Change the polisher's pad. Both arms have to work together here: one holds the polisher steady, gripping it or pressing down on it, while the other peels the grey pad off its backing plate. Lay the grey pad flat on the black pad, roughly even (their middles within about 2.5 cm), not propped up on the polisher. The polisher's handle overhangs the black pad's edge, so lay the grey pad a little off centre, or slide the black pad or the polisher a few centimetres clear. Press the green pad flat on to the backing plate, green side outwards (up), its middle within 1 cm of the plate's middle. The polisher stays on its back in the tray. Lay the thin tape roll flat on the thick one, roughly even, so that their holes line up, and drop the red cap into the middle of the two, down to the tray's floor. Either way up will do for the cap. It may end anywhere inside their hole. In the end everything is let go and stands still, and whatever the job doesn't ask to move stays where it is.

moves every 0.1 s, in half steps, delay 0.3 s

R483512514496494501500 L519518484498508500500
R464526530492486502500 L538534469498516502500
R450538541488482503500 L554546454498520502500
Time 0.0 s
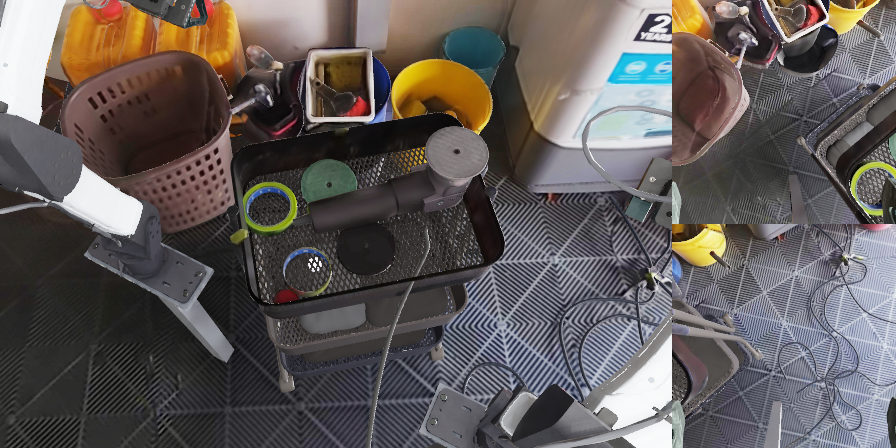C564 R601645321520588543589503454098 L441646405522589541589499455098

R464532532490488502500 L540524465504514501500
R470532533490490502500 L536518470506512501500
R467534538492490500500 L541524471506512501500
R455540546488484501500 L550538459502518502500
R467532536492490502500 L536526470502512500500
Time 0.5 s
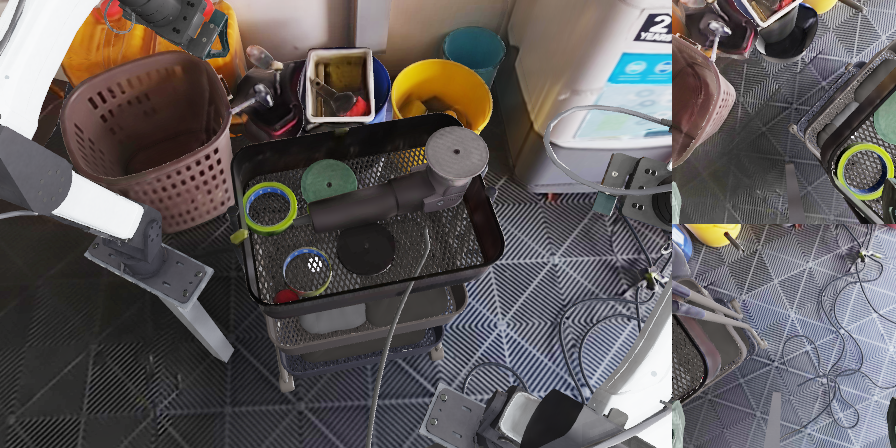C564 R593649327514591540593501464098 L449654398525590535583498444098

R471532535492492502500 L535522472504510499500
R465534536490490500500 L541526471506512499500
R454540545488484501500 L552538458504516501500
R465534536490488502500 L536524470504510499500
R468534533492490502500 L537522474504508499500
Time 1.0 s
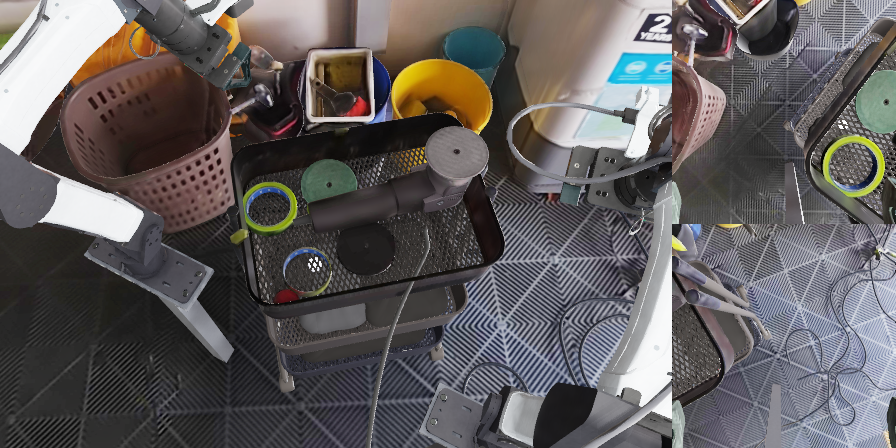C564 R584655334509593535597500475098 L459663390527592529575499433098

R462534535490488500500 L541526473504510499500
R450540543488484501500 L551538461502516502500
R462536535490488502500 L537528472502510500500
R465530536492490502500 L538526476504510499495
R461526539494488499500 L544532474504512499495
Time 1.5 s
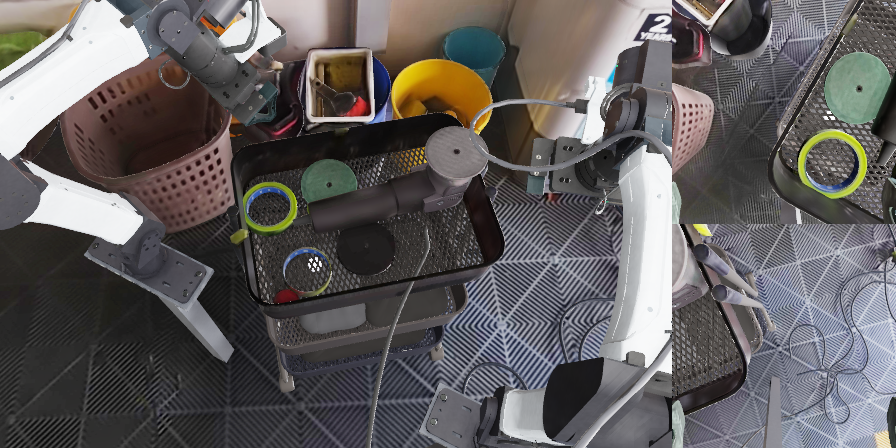C564 R576661341505595530599500485098 L467671383529592525566500425098

R448532546490482500500 L553544462500516502500
R461524539494486501500 L541534473500510502500
R465522538494488501500 L542534477500510502500
R459520539494486501500 L546536474502512500500
R447526548492482502500 L553548462500516502500
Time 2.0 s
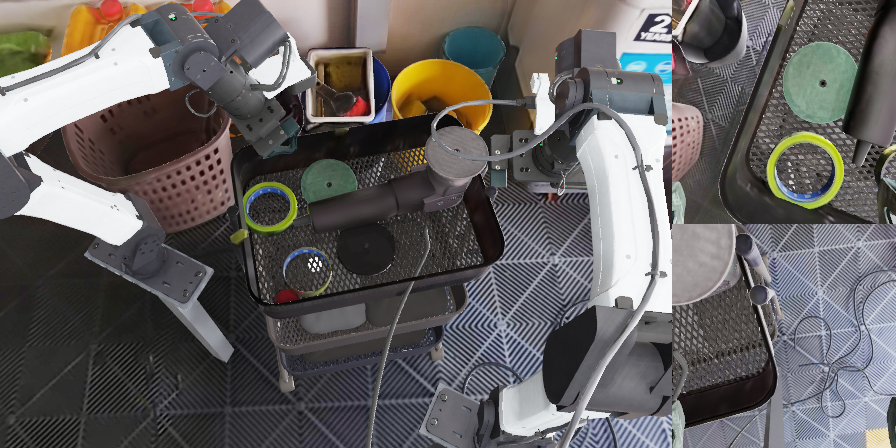C564 R566670349500598521600500498098 L477679374531593519554500416094

R457524536492486502500 L541538473500512502500
R460526535490486502500 L544536474500510500500
R459524537490484502500 L548536473500512500500
R450528541490480502500 L554544464500516502500
R454528526488482503500 L541538471500512502500
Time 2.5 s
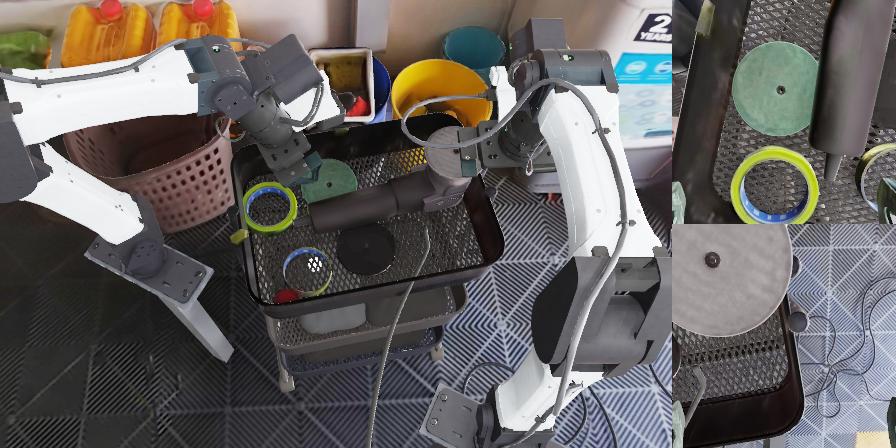C564 R559675357498599516600501506098 L486687368531594515545500411094

R471518508491488504500 L536532476500510500500
R487504499495494503500 L531524481500508500500
R495496495 L531524481500508500500
R495496495 L525524482500508502500
R495496497 L521518485500506500500
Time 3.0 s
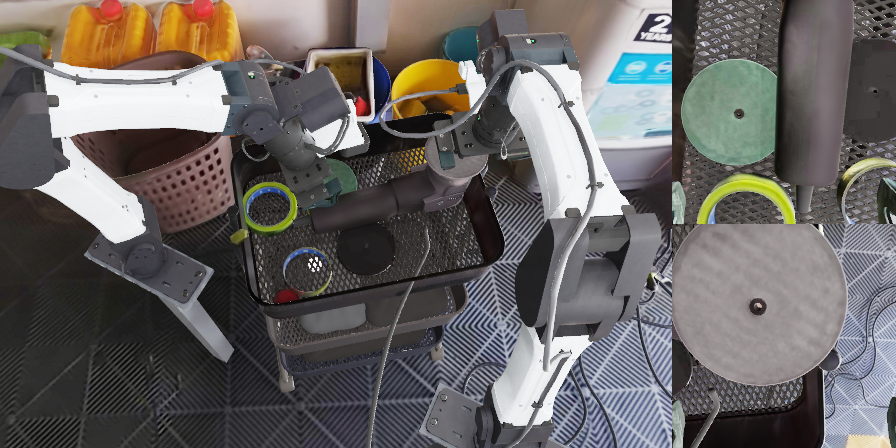C564 R553680363497599512599501515098 L495694361532594511535499406094

R495496497 L516516486
R495498497 L514514487498504502500
R497502497 L510516488
R497504497 L510516488498504502500
R498504498 L512512487498504502500
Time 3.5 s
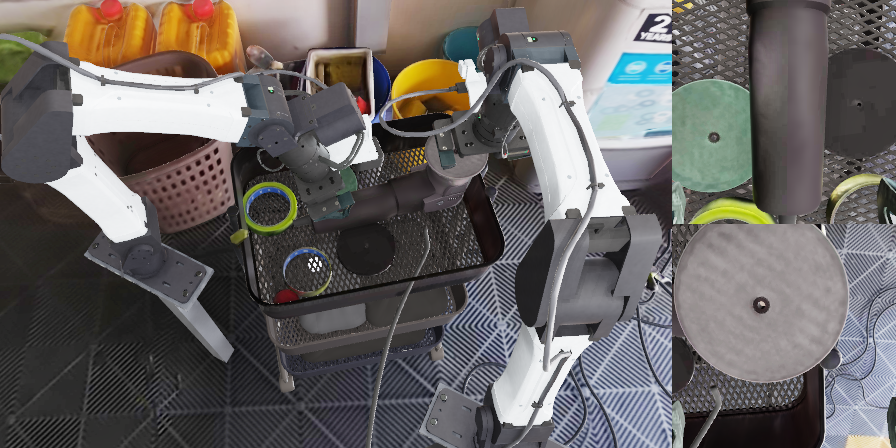C564 R552679363496599512599502515098 L499697359532594510531499405094

L508508490
L505506493
L503502495
L503500495
L503500495
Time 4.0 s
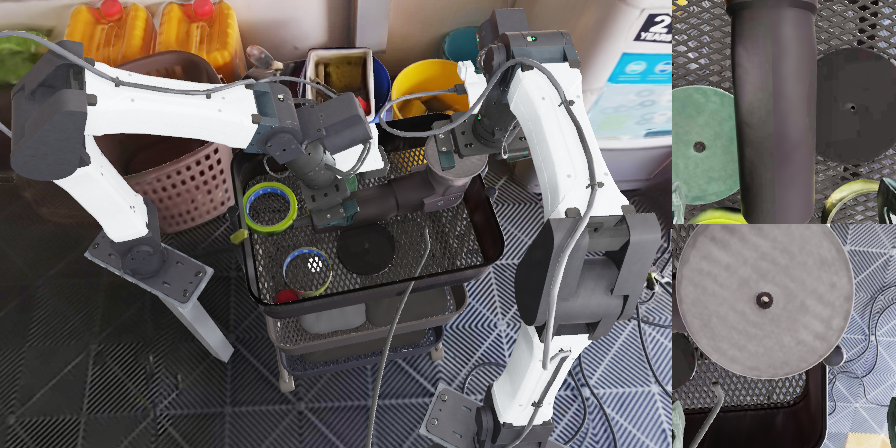C564 R552679362496599511599503516098 L500700357531595509528499404094

L503500495
hold
hold
hold
L502496502
L500496500
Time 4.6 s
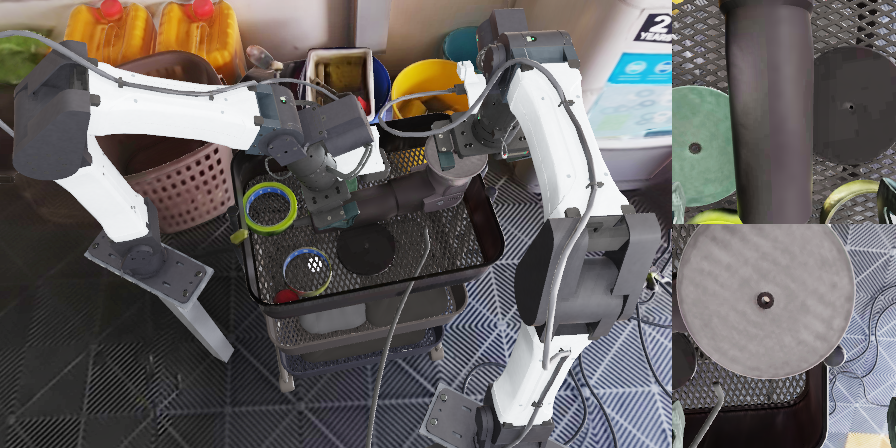C564 R552679362496599511599503516098 L500700357531595508528499404094

hold
hold
hold
hold
hold
hold
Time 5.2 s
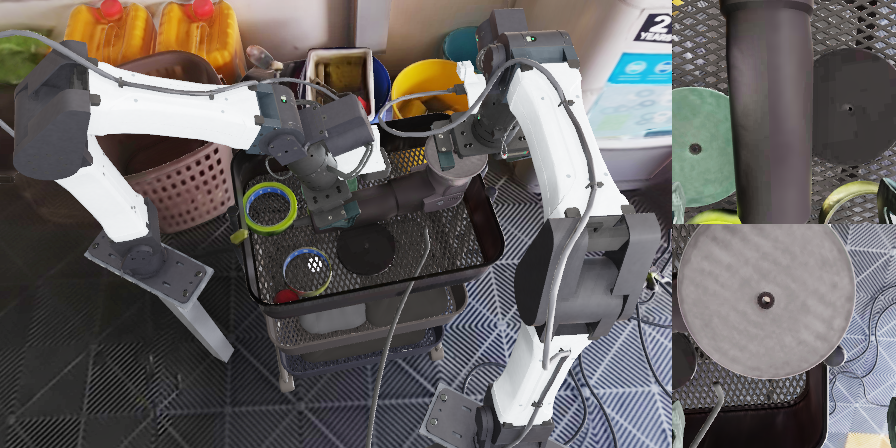C564 R552679362496599511599503516098 L501700357531595508528499404094

R491524506 L510522510500500498492
R480546512 L521546520500500498492
R481546508 L520546518
R489548504 L518556517
R499540504 L514554516
R502536502 L514556516
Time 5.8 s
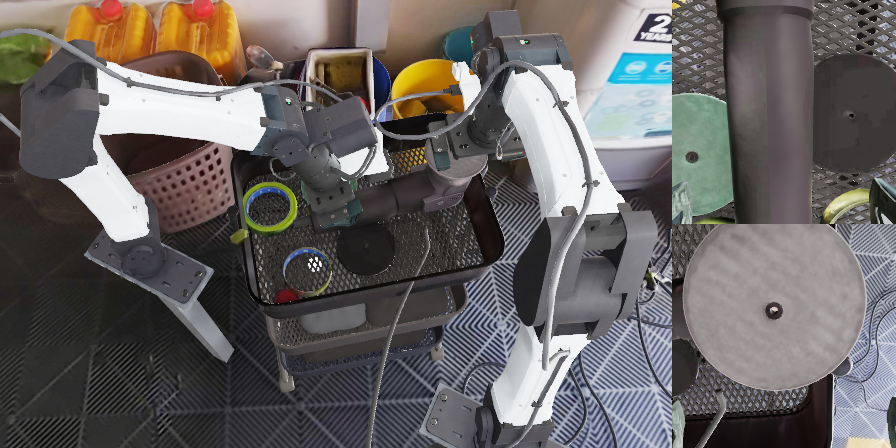C564 R549683363495599511598503518098 L503704358530595508529499404086

R502530502 L509550514
R503524503 L509540512
R501522506 L506534511
R501522504 L504534509
R502524502 L500534508
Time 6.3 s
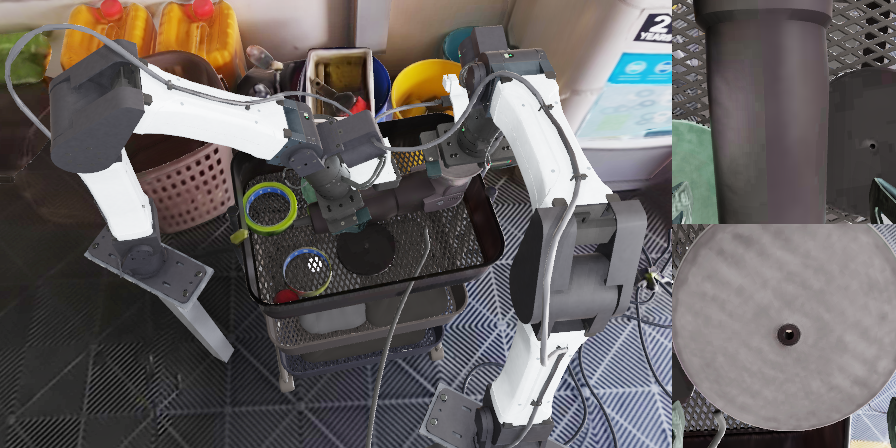C564 R549688364495599511598503517098 L506711359531595508529499404086

R502520498 L496530509
R502518502 L493524508
R501520504 L491520508
R501520506 L489518506
R501514506 L489518506
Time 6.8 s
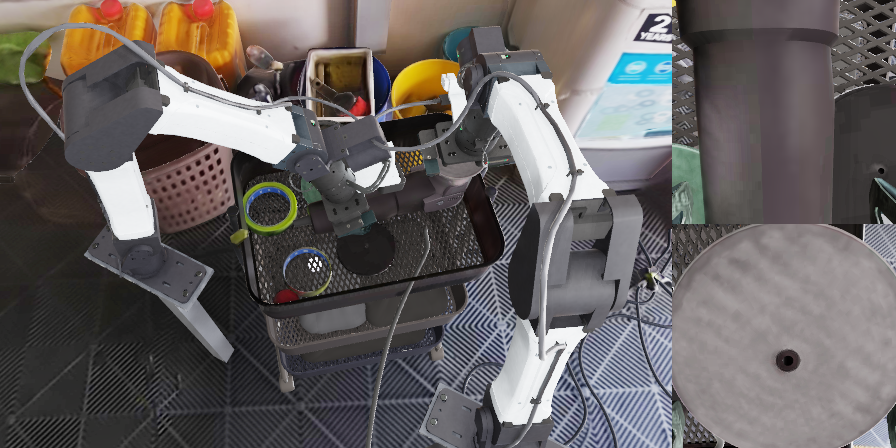C564 R548690366495599512599503517098 L508714359532594508529499404086

R501506504 L487518507
R501500504 L487518507
R501498504 L489516504
L494508501
R501498504
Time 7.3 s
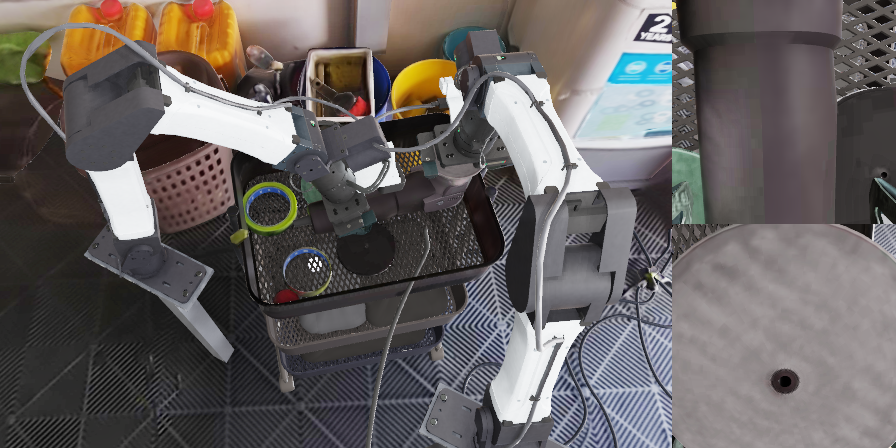C564 R548693367495599510599503517098 L508716360532594508529499404086

hold
hold
hold
hold
hold
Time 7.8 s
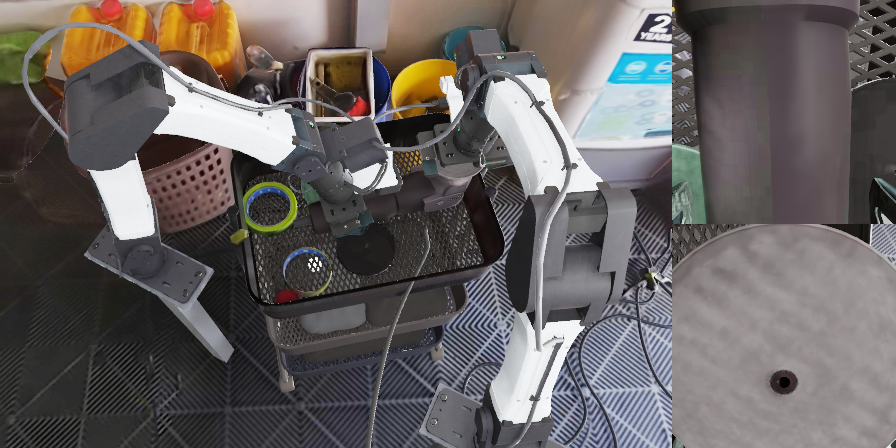C564 R548693367495599511599503516098 L507717360531595508528499404086

R500500500500500500495 L498500500500498500495
R500500500500500500495 L498500500500498500495
R500500500500500500492 L500500500500498500492
R500500500500500500495 L502498502500498500492
R500500500500500500495 L502498502500498500492
R500500500500500500506 L502498502500498500492
L502498502500500500492
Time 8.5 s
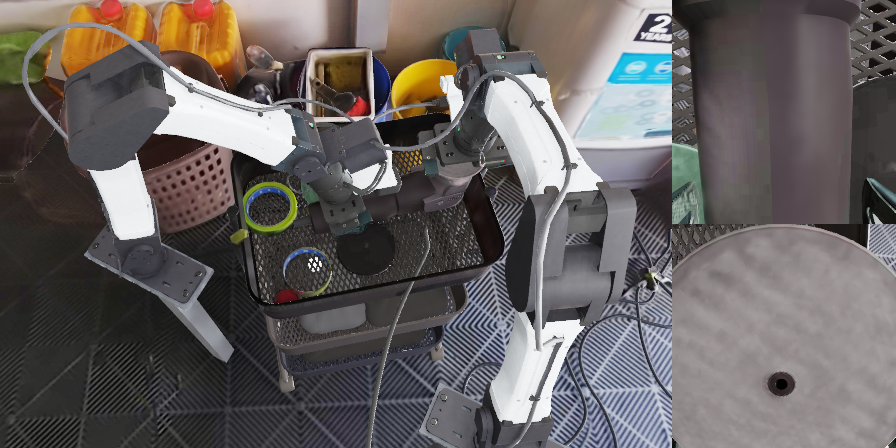C564 R549693367496599511599503516096 L507717360531595508528499404075

L502498500500500500492
L502498500500500500492
L502498500500500500492
L502498500500500500492
L502498500500500500495
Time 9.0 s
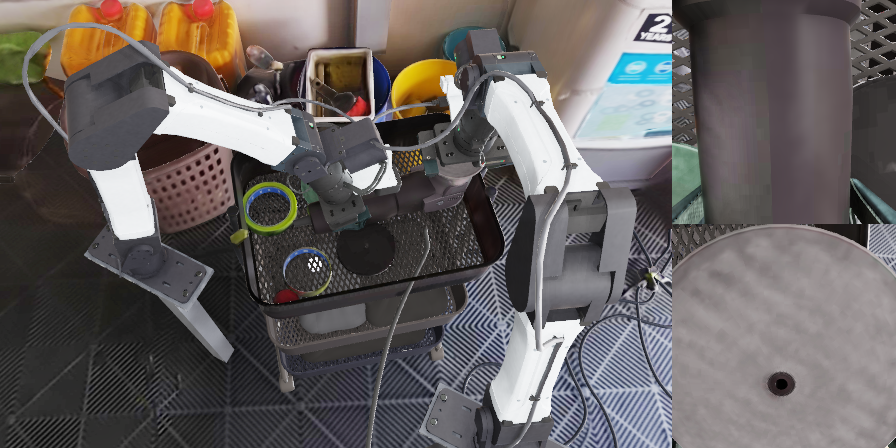C564 R549693367496599511599503516096 L507717360531595508528499404062

L502498500500500500495
R500498500497500507500 L502498500500500500506
R500496498497500513500
R500494498496500519500
R497490497495498524500
